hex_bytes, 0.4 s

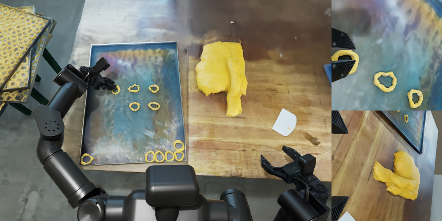R 463 973 210, -29 58 76, 94 1 35, 103. L -280 1126 604, 42 87 27, 54 0 -84, 20. Camera 1165, 1 93 37, 100 -1 0

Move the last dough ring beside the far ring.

8008008008008008000005B5ADD6436C47C5A82CDD
